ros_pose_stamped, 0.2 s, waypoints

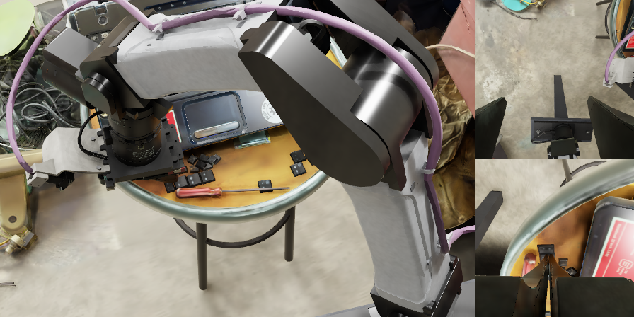R 258 7 21, -1 10 -99, 100 6 0, 0. L 277 280 317, 47 2 -88, 3 -100 0, 87. Camera -120 4 713, 48 -12 -87, -23 -97 0
right_pose: {position: {x: 0.2585, y: 0.0071, z: 0.0208}, orientation: {x: -0.686, y: -0.726, z: -0.035, w: 0.038}}
right_gripper: {position: 0.0000}
left_pose: {position: {x: 0.2767, y: 0.2800, z: 0.3172}, orientation: {x: -0.969, y: -0.015, z: -0.245, w: 0.005}}
left_gripper: {position: 0.0870}

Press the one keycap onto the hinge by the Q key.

right_pose: {position: {x: 0.2572, y: 0.0045, z: 0.0106}, orientation: {x: -0.681, y: -0.731, z: -0.017, w: 0.037}}
left_pose: {position: {x: 0.2767, y: 0.2799, z: 0.3174}, orientation: {x: -0.969, y: -0.015, z: -0.245, w: 0.005}}
